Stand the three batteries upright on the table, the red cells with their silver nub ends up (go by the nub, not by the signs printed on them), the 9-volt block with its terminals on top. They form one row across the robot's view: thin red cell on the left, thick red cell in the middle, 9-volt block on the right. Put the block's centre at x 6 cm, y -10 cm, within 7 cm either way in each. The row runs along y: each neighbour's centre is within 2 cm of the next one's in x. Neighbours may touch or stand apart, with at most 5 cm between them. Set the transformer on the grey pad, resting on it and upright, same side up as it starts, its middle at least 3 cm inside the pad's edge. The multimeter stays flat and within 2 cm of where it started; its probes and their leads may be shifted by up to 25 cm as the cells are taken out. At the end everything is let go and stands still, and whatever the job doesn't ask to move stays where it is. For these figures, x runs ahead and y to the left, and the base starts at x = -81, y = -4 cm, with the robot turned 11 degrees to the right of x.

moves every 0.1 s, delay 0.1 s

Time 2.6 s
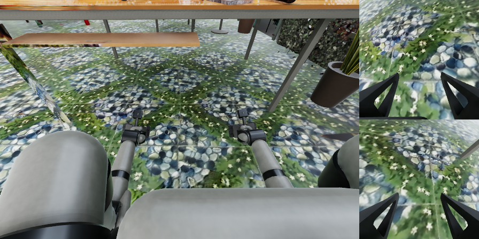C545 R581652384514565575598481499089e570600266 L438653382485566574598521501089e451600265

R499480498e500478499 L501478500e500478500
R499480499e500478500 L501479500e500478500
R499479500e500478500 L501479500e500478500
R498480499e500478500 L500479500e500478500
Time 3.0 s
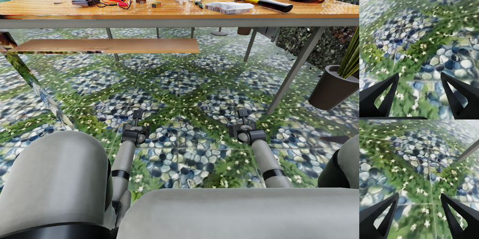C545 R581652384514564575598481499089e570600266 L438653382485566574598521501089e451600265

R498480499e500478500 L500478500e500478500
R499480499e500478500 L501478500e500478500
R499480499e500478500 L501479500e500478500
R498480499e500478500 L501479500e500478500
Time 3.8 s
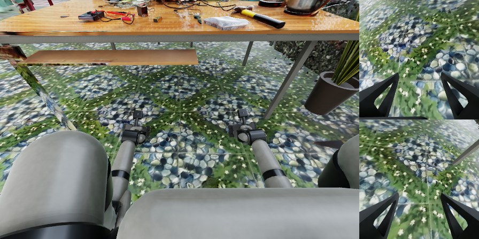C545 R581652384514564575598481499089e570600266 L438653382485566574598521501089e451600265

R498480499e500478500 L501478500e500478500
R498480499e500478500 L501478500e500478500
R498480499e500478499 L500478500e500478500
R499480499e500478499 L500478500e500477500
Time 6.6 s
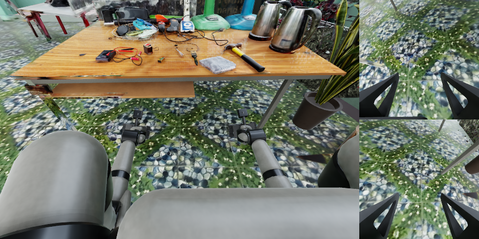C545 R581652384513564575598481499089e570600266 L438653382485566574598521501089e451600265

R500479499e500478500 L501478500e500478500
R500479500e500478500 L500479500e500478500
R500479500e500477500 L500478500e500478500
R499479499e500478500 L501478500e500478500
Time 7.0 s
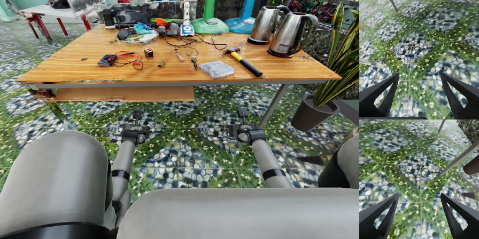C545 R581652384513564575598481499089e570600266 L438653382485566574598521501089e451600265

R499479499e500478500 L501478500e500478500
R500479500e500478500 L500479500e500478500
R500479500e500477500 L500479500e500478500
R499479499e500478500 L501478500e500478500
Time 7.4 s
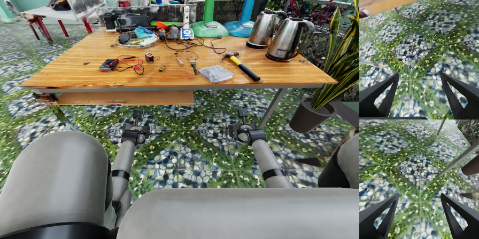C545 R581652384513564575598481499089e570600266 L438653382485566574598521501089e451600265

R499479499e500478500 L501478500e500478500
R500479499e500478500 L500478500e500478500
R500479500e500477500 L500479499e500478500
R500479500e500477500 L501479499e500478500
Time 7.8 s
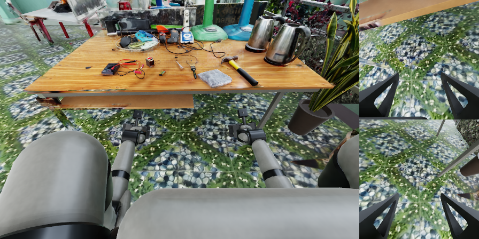C545 R581652384513564575598481499089e570600266 L438653382485566574598521501089e451600265

R499485499e500484500 L500484500e500484500
R499493499e500491500 L500491500e500491500
R500498499e500496500 L501496500e500496500
Re500497500 Le500497500
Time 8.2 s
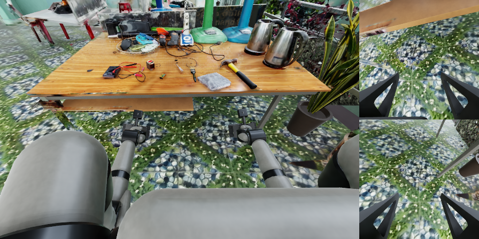C545 R581652384513564575598481499089e570599266 L438653382485566574598521501089e451599265

Re500498500 Le500498500
Re500498500 Le500498500
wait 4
R500492500e500491500 L500492500e500491500
R500485500e500484500 L500485500e500484500
R500480500e500479500 L500480500e500480500
R500478500e500478500 L500479500e500478500
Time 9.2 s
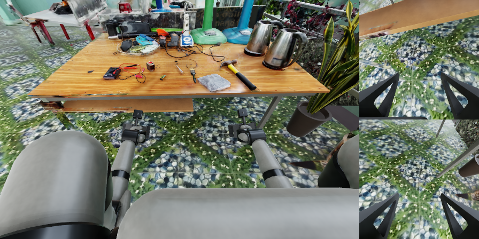C545 R581652384513564575598481499089e570600266 L438653382485566574598521501089e451600265

R500478500e500478500 L499479500e500478500
R500479500e500478500 L499479500e500478500
R500479500e500478500 L500479500e500478500
R500478499e500478500 L500479500e500478500
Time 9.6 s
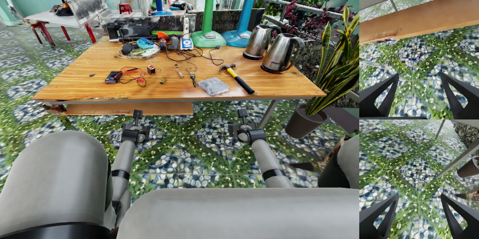C545 R581652384513564575598481499089e570600266 L438653382485566574598521501089e451600265

R500478499e500478500 L500478500e500478500
R500478500e500478500 L500479500e500478500
R500478500e500478500 L500479499e500478500
R500478500e500478500 L500479499e500478500
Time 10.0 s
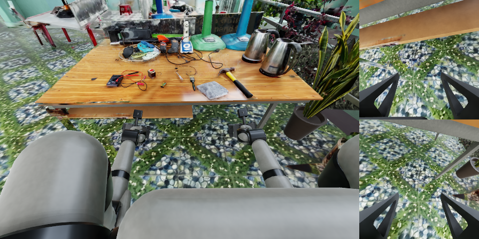C545 R581651384513564575598481499089e570600266 L438653382485566574598521501089e451600265

R500479500e500478500 L500479500e500478500
R500478500e500478500 L500478500e500478500
R500478499e500478500 L500479500e500478500
R500479499e500477500 L500478500e500477500
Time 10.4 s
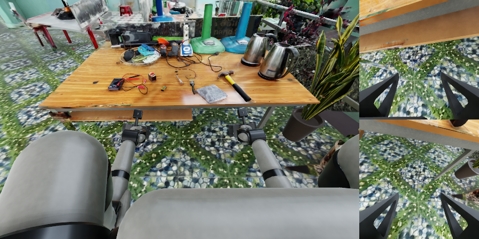C545 R581651384513564576598481499089e570600266 L438653382485566574598521501089e451600265

R500478500e500477500 L500479499e500477500
R501478500e500477500 L500479499e500478500
R500479500e500478500 L500479500e500478500
R500479500e500478500 L500479500e500478500
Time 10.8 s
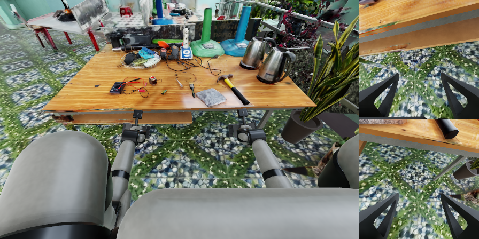C545 R581651384513564576598481499089e570600266 L438653382485566574598521501089e451600265

R500479499e500478500 L499479500e500478500
R500479499e500478500 L499479500e500478500
R500479499e500478500 L500479500e500478500
R500479499e500478500 L500479500e500478500
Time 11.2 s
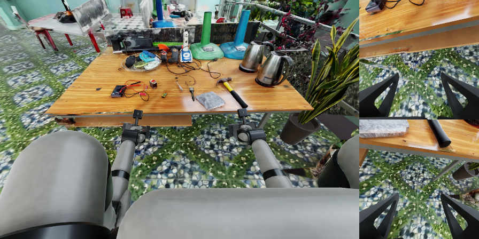C545 R581651384513564576598481499089e570600266 L438653382485566574598521501089e451600265

R500479500e500478500 L500479499e500478500
R500479500e500477500 L500479499e500478500
R501478500e500478500 L500478500e500478500
R500479499e500478500 L500478500e500478500
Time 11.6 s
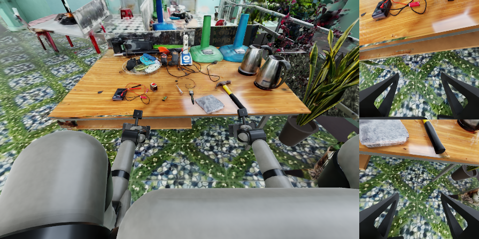C545 R581651384513564576598481499089e570600266 L438653382485566574598521501089e451600265

R500479499e500478500 L500478500e500478500
R500479499e500478500 L500478500e500478500
R500478500e500478500 L500478500e500478500
R501478500e500477500 L500478500e500478500
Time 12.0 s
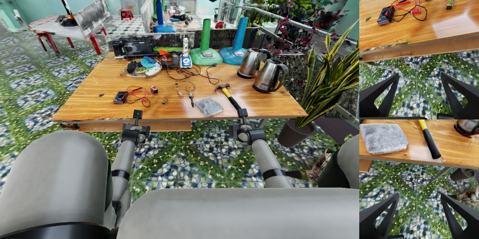C545 R581651384513564576598481499089e570600266 L438653382485566574598521501089e451600265

R500479500e500477500 L500478500e500478500
R500479499e500478500 L500478500e500478500
R500479499e500478500 L500478500e500478500
R500479500e500478500 L500478500e500478500
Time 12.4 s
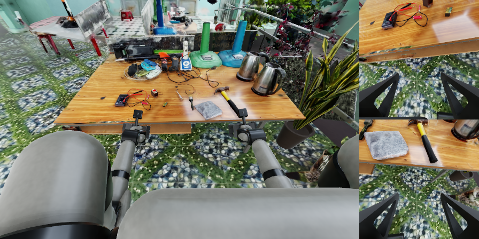C545 R581651384513564576598481499089e570600266 L438653382485566574598521501089e451600265

R501478500e500477500 L500478500e500478500
R500478500e500478500 L499478500e500478500
R500485499e500484500 L499484500e500483500
R500492499e500491500 L500491500e500491500
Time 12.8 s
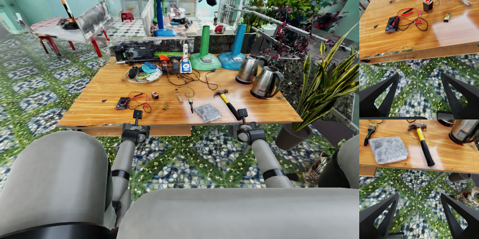C545 R581651384513564576598481499089e570601266 L438653382485566574598521501089e451600265

R500497499e500495500 L501497499e500496500
Re500497500 L501498499e500497500
Re500497500 L500497500e500497500
Re500497500 L500498500e500497500
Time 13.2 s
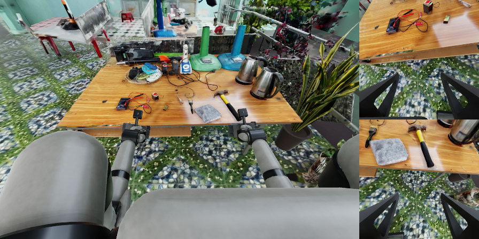C545 R581651384513564576598481499089e570600266 L438653382485566574598521501089e451600266

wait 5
L500498501
hold
hold
B505501503
B510501506
B515502508
B518503507
B518504509
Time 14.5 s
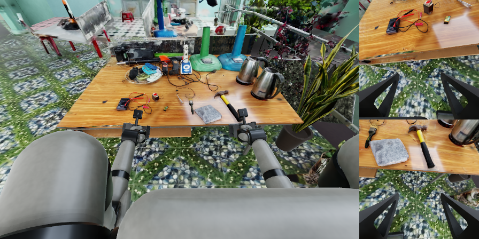C545 R581651384513564575598481499089e570600266 L439653382485566574598521501089e451600265

B518504509
B518504509
B519504509
B519504508
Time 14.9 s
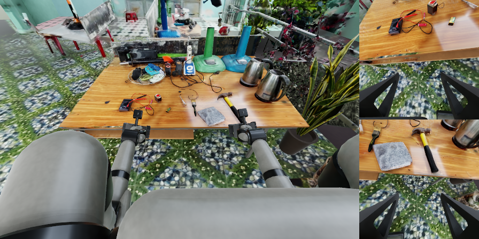C545 R581651384513564575598481499089e570600266 L438653382485566574598521501089e451600265

B519504509
B519504509
B519504509
B519504509
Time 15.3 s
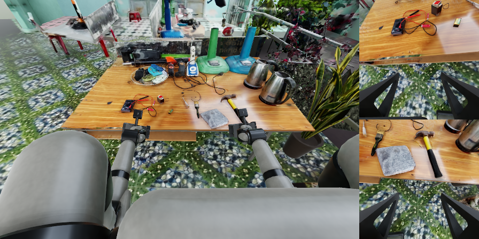C545 R581651384513564575598481499089e570600266 L438653382485566574598521501089e451600265

B518504508
B518504508
B518504509
B519504509
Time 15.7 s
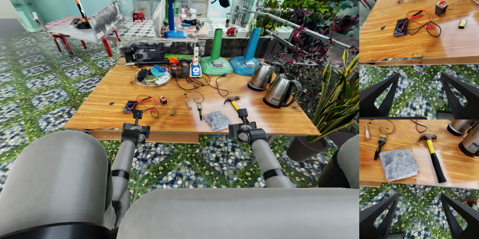C545 R581651384513564575598481499089e570600266 L438653382485566574598521501089e451600265

B519504509
B519504509
B519504509
B519504509
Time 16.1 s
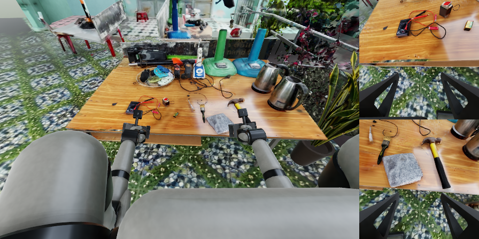C545 R581651384513564575598481499089e570600266 L438653382485566574598521501089e451600265

B519504508
B519504508
B518504509
B518504509
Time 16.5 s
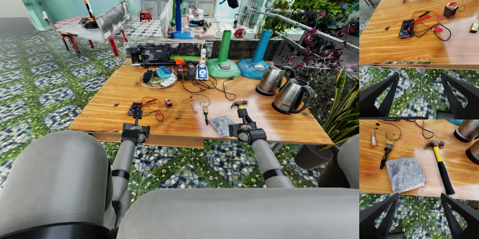C545 R581651384513564575598481499089e570600266 L438653382485566574598521501089e451600265

B518504509
B519504509
B519504508
B519504508
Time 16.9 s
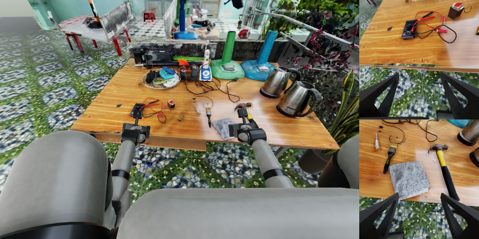C545 R581651384513564575598481499089e570600266 L438653382485566574598521501089e451600265

B519504509
B519503509
B519503509
B519504509
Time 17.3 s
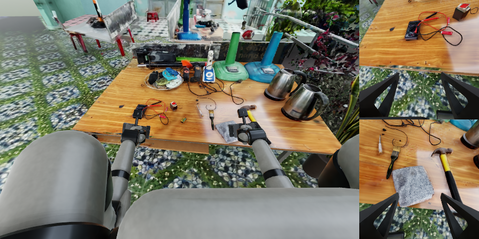C545 R581651384513564575598481499089e570600266 L438653382485566574598521501089e451600265

B519504509
B519504509
B519504509
B519504508
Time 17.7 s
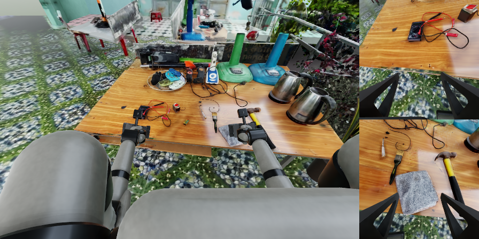C545 R581651384513564575598481499089e570600266 L438653382485566574598521501089e451600265

B518504508
B518504509
B518504509
B519504509
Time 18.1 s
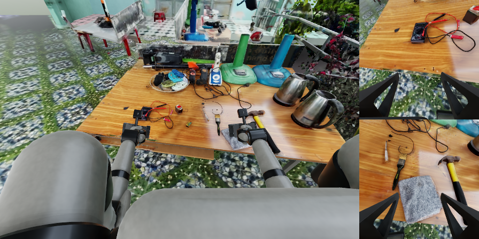C545 R581651384513564575598481499089e570600266 L438653382485566574598521501089e451600265

B519504509
B519504509
B519503508
B519503508
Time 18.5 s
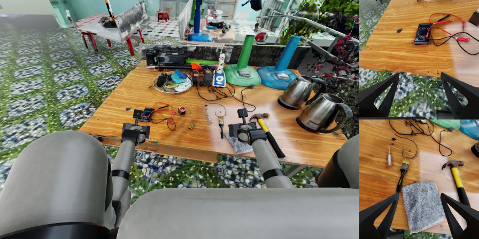C545 R581651384513564575598481499089e570600266 L438653382485566574598521501089e451600265

B519503509
B519504509
B519504509
B519504509
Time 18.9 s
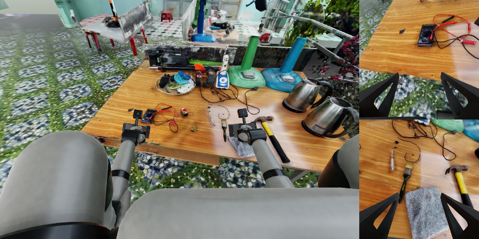C545 R581651384513564575598481499089e570600266 L438653382485566574598521501089e451600265

B519504508
B519504508
B519504509
B519504509
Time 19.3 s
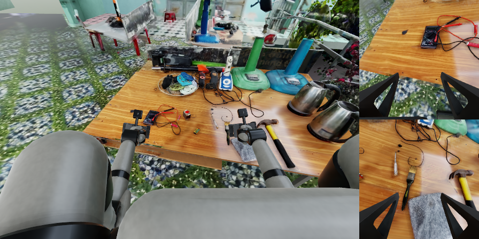C545 R581651384513564575598481499089e570600266 L438653382485566574598521501089e451600265

B519504509
B519504509
B519504508
B519503508
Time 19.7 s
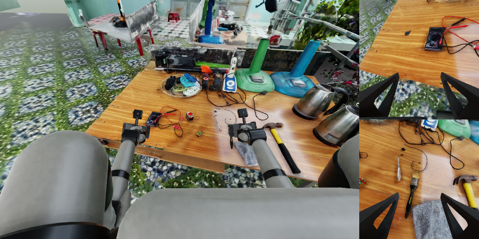C545 R581651384513564575598481499089e570600266 L438653382485566574598521501089e451600265

B519503509
B519503509
B519504509
B519504509
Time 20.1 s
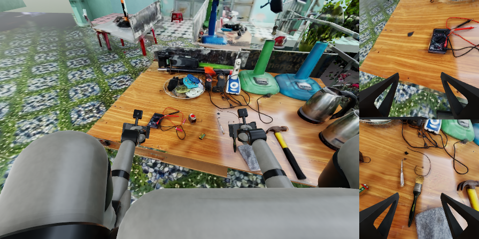C545 R581651384513564575598481499089e570600266 L438653382485566574598521501089e451600265

B519504508
B519504508
B519504509
B519504509
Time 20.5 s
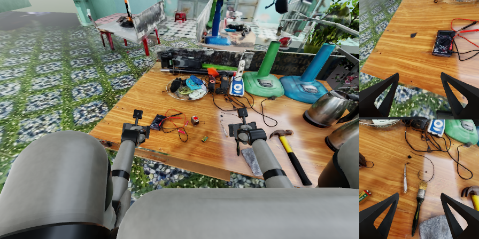C545 R581651384513564575598481499089e570600266 L438653382485566574598521501089e451600265

B519504509
B519504509
B519503509
B519503509
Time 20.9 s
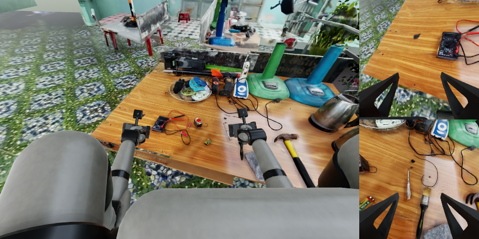C545 R581651384513564575598481499089e570600266 L438653382485566574598521501089e451600265

B519503509
B519504509
B519504509
B519504508
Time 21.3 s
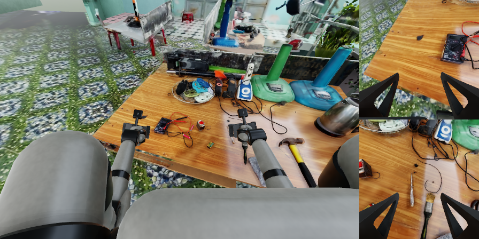C545 R581651384513564575598481499089e570600266 L438653382485566574598521501089e451600265

B519504508
B519504509
B519504509
B519503509
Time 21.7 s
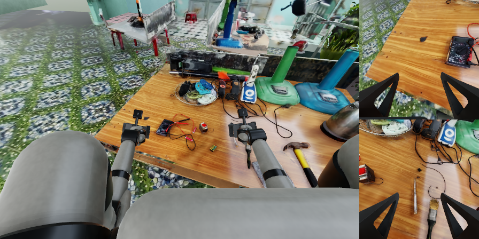C545 R581651384513564575598481499089e570600266 L438653382485566574598521501089e451600265

B519503509
B519503509
B519504508
B519504508
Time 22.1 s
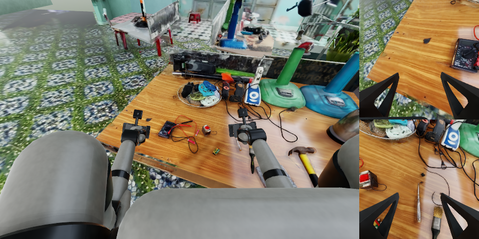C545 R581651384513564575598481499089e570600266 L438653382485566574598521501089e451600265

B519504509
B519504509
B519503509
B519503509
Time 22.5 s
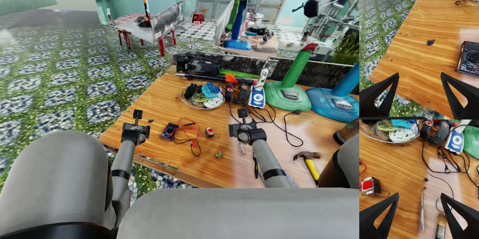C545 R581651384513564575598481499089e570600266 L438653382485566574598521501089e451600265

B519503509
B519504509
B519504509
B519504508
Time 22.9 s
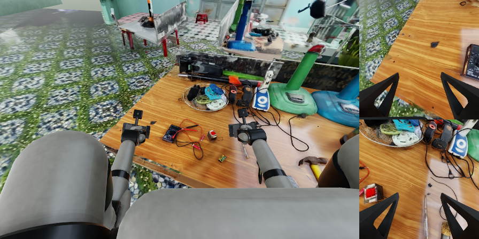C545 R581651384513564575598481499089e570600266 L438653382485566574598521501089e451600265

B519504508
B519503509
B519503509
B519503509
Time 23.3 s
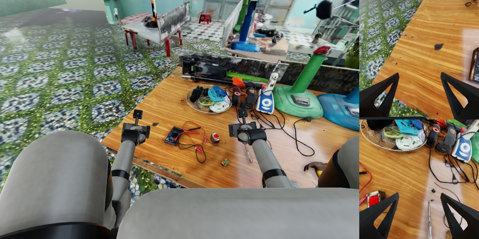C545 R581651384513564575598481499089e570600266 L438653382485566574598521501089e451600265

B519504509
B519504509
B519504509
B519503509
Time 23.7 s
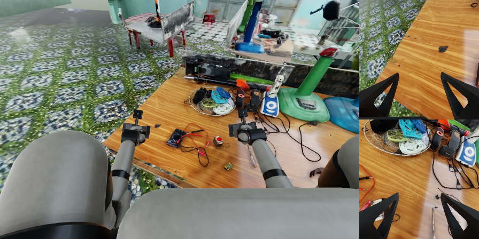C545 R581651384513564575598481499089e570600266 L438653382485566574598521501089e451600265

B519503508
B519503508
B519504509
B519504509
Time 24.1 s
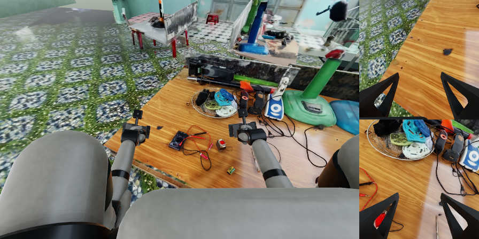C545 R581651384513564575598481499089e570600266 L438653382485566574598521501089e451600265

B519504509
B519503509
B519503509
B519503509
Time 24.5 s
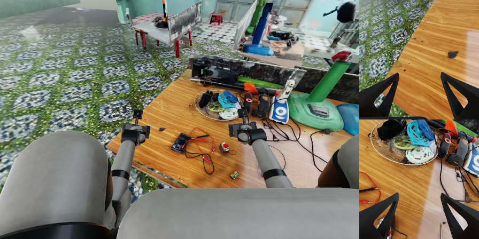C545 R581651384513564575598481499089e570600266 L438653382485566574598521501089e451600265

B519503509
B519504509
B519504508
B519504509
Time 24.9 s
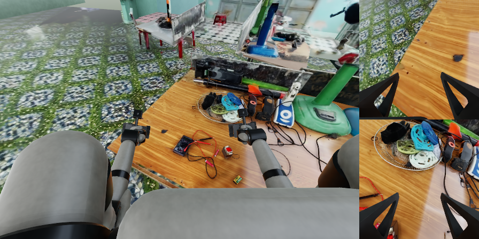C545 R581651384513564575598481499089e570600266 L438653382485566574598521501089e451600265

B515503506
B510502503
B505501501
hold
